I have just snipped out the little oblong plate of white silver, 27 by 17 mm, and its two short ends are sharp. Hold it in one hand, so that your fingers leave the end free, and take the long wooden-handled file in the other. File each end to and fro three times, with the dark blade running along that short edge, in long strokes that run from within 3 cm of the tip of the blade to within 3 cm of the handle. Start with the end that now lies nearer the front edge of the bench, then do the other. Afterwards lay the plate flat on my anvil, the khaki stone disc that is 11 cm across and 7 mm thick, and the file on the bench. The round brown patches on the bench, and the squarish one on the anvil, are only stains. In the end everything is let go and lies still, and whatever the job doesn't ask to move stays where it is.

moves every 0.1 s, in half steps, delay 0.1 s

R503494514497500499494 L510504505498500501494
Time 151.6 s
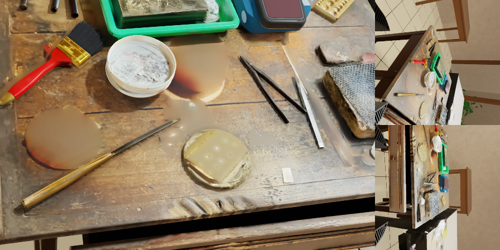C554 R627630255480528594598502520095e605668162 L418629301556528578581500442095e397656188

R504488526496502500494 L519508510498502501494
R499484543496500500494 L532510516497504503488
R499484552495500498488e555468532 L537514518497504503488
R488490563493500498488e560462539 L547518521495506504488
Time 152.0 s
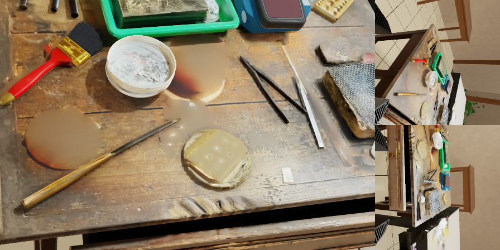C554 R627628263482532593598502519087e613664167 L422631304556530577581500441084e396655190

R485498568489502500488 L552520523495506504488
R476504576489502498488 L559522524496508506488
R472512582489502498488 L561524526494508507488
R463522587487502499488 L567528530491508505488
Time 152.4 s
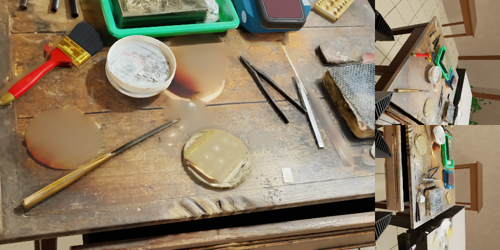C554 R623629278485539591599502515072e624654174 L433636310557535574579501438069e392653196

R457528589485502499488e542414492 L569530534491508505488
R454540591482502498488e542400492 L573534534492510507488
R451558590480502497488 L575534533492510507490
R445560590480502499491 L578536534492510507494
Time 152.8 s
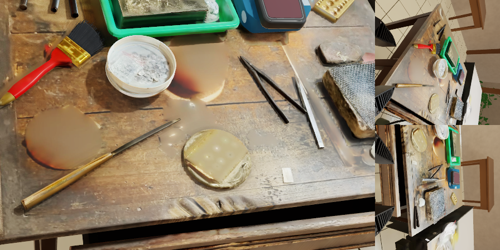C554 R614634298488548587599501513057e633636179 L447642317559541569576502435055e385648208

R442560589480502499495 L578538536491510505500
R442562589480502499500 L578540534491510505500
R443564586482504498500 L576542535490510508500
R446568583481504496500 L573544534490508508500
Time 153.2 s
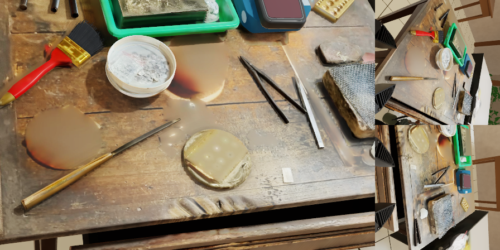C554 R602644317491557582599502510053e638613193 L462649325561548563571502430053e380639223

R449570580481504496500 L569544534491508505500
R452568576483504496500 L565548531491508505500
R453566574483504496500 L562550532490506508500
R458562568486502497500 L556548530492506507500
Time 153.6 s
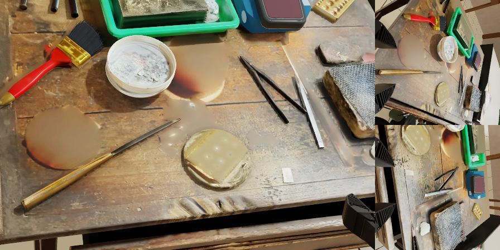C554 R591656334494566575600501507053e633594216 L476657332562553558568501427053e379627239

R461556566489502498500 L551546527491506505500
R467554558491502499500 L541548523491504505500
R467550553493502498500 L537546522493504505500
R474548544493502498500 L531542518495504504500
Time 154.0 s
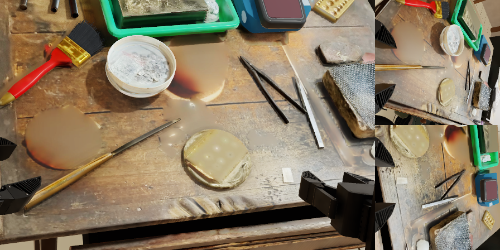C554 R584667346496571570600500505053e624590234 L486665338562557553565500424053e383616253

R479542540493502498500 L525540516495502504500
R489536532 L518534512
R492532524 L513530510
R498520511e498518511 L507518506
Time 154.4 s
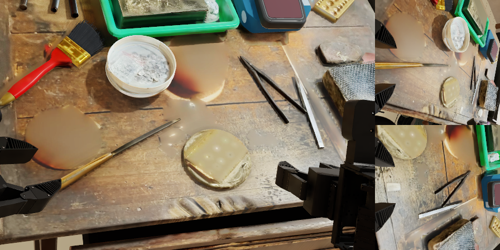C554 R581674353497573568600500504053e619591243 L490671341562559552564500424053e386612260

R497508503 L501510502
hold
hold
hold
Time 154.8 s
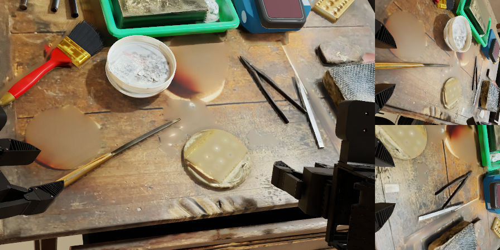C554 R580675353497573568600500505053e619593245 L490672341561560552564500424053e387612261

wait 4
R503504507500500500494 L506506504500500500494
R503508514500500500494 L509512507500500500494
R501516519500498500488 L513524510501500502488
R502522521500498500488 L516530513501498502488
R503526520500498500488 L514536509498498501488
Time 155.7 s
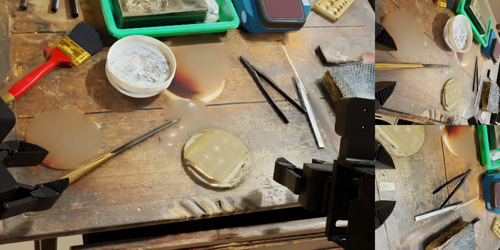C554 R581677357496573568600500505042e617595247 L493676343561559553565501424041e389611265

R502530516500498500488 L512538508498500501489
R501528508500500500488 L507534506498500501493
R501524502500500500491 L503528501
R500514500500500500495 L500514500
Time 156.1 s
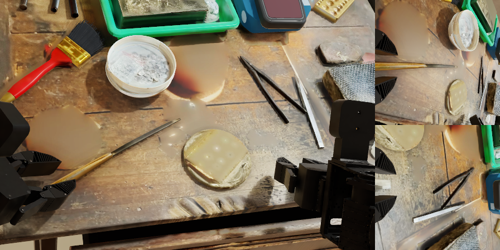C554 R582682359496573569600500506028e616597249 L495682345561560552565500424032e392611269

R498506501 L500506500
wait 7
R498502501
R499504503
R499504503
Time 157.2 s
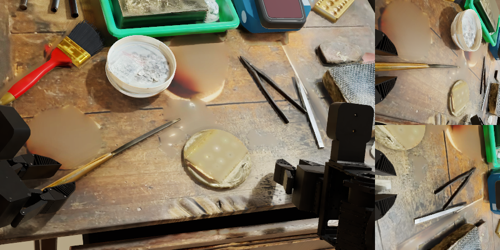C554 R581683359496573569600500506027e616598250 L495683345561560552565500424031e392611269

R499502503
R499504503
R500504500
R500504500
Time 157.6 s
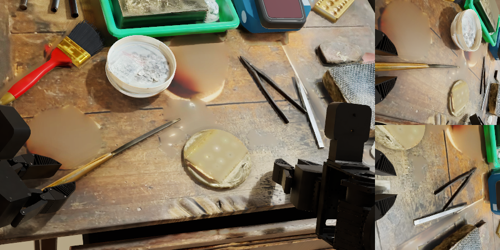C554 R581684360496573569600500506027e615598250 L495683345561560552565500424031e392611269

R500504500
R500506500
R500504500
R500504500
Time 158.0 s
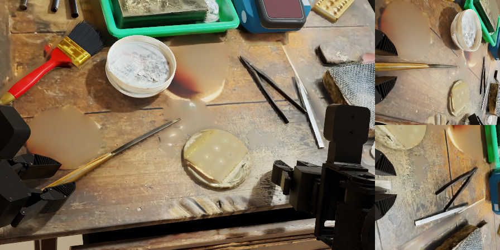C554 R581685360496573568600501505027e615599251 L495683345561560552565500424031e392611269

R500504500
R500504500
R502506499
R502508499
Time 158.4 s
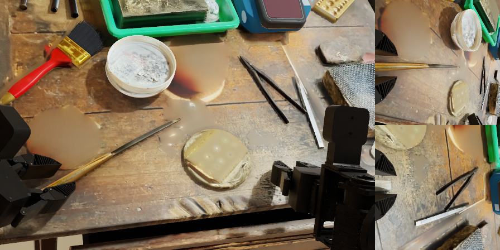C554 R581685360496572569600501505027e615599251 L495683345561560552565500424031e392611269

R501508497
R500500500
hold
R499498498
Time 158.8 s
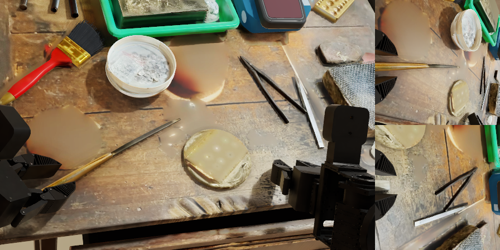C554 R581685360496572569600500505027e615599251 L495683345561560552565500424031e392611269

hold
hold
R501498497501500502494 L503506501500500500494
R500498496501500502494 L505512502500500500494
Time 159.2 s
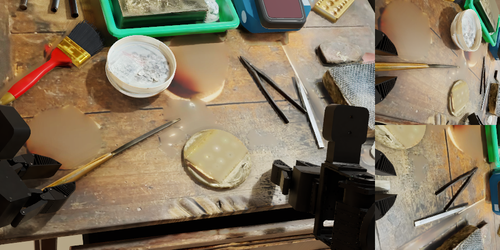C554 R581685360496573569600501506026e615599251 L495683345561560552565500424030e393612269

R503500497502500499488 L503512501500500500488
R502500499501500497488 L500506500500500500488
R502500499500500500489 L497502499500500500488
R504502499500500500491 L497502499500500500489
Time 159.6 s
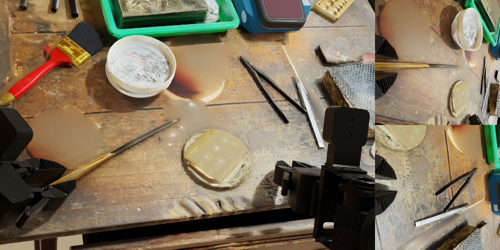C554 R581685360496572569600501506015e616599250 L496684345561560552565500424017e393612270

R504502499500500500492 L498502501500500500491
R504502499500500500495 L497502499500500500492
R502502499500500500495 L497502499500500500495
R502502499500500500504 L499502498500500500495
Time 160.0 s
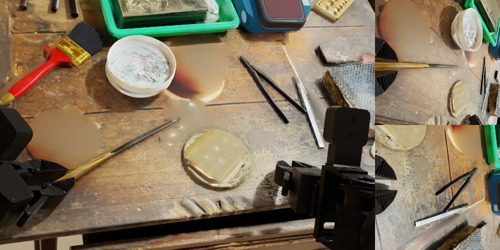C554 R581685360495572569600501506015e616599250 L496684345561560552565500424014e393612270

L499502498500500500504
R502500499
R502498499 L499500498
R502488499 L499494496
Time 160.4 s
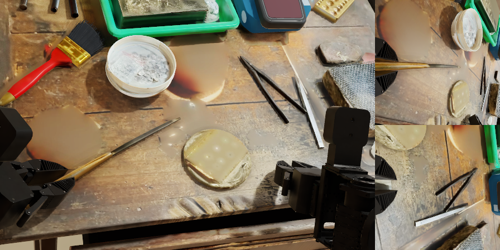C554 R581685360495572569600501506015e616599250 L496684345561559552565500424014e393612270

R500480500 L497490497
R496462506503496501500 L497478499
R492450507505492502500 L499468498
R487434511512486504500 L501456497499502496500
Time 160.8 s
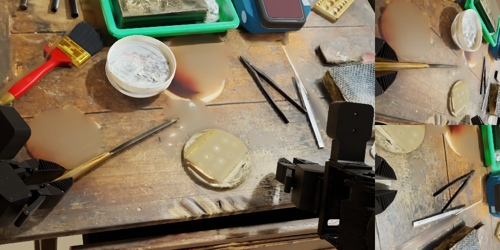C554 R580680360493572569600502509015e617597249 L495681344561560552565500424014e392611268

R483426511515482505500 L503450497498502494500
R477420513517478506500 L507440495494502490500
R472414515521472509500 L513436491490506485500
R472414515521470511500 L523434493486508480500
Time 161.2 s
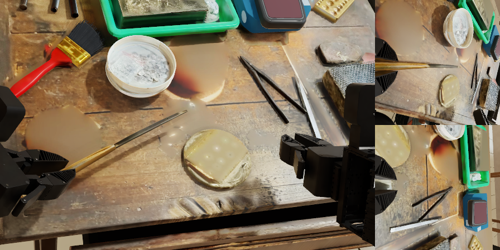C554 R574665362476562575596505527015e619594244 L497671342566559546563491423014e391610266

R472414517521468511500 L529438493482508477500
R472418517523468508500 L543448490481508473500
R477424518523472508500 L553460488478510472500
R480438514518476508500e507514497 L557480487476512471500
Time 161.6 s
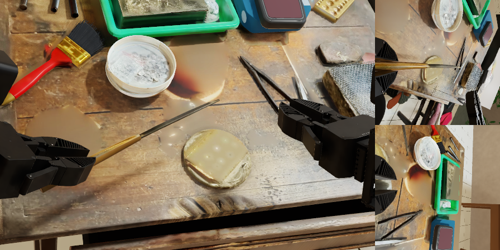C554 R568649365454548575587506549015e621593242 L506660339580550533553467422014e392608268

R484448513516478507500e505518502 L556488489476510471500
R488464509511484506500 L550500489477510474500
R495474508510488505500 L548500490480510476500
R498486505505494502500 L538500494483506479500
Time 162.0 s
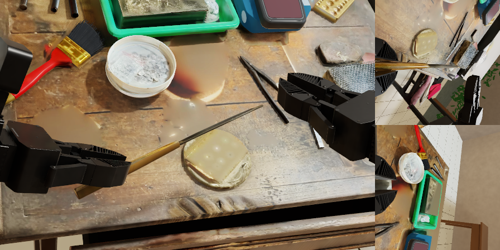C554 R564641366442539572579505561015e622595242 L517658337591537519538445426014e397608274

R499494503503498501500 L531500497485506484500
R496494501 L521494498489504489500
L513490499495502491500
L504492500
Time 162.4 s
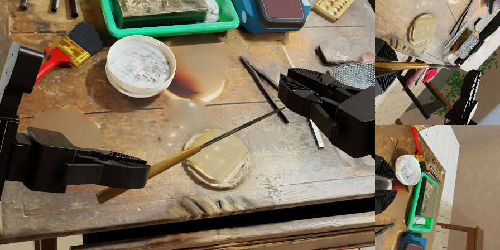C554 R565640367441538571578505562015e622596242 L521657336594530514530436429014e400610278

L503496501
L501496502
L502496499
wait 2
L513484499500500500490
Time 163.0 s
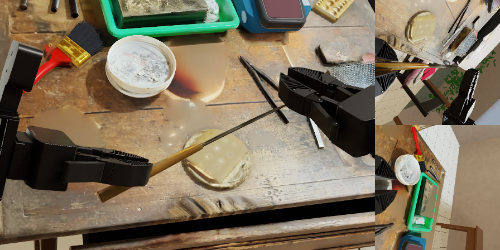C554 R564640367441538571578504562015e622596242 L522657336595529514530436429014e401609278

L524470501502498499490
L523470504
L516480507
L504488509
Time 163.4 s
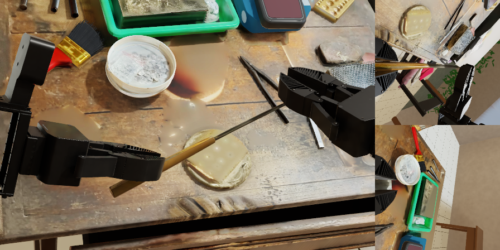C554 R564640367441538571578504562015e622596242 L525653337595529515530436429014e402608279

L498490507
L498492505502498499490
L497494503501496497490
L498496501
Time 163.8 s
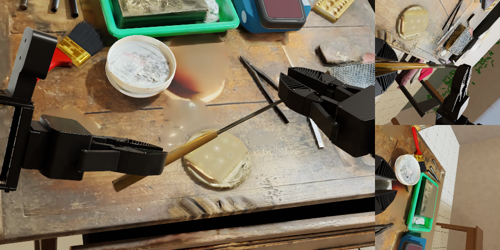C554 R564640367441538571578504562015e622596242 L525652338595529516531436429014e402608279

hold
hold
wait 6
L503496507
L508494510501498497490
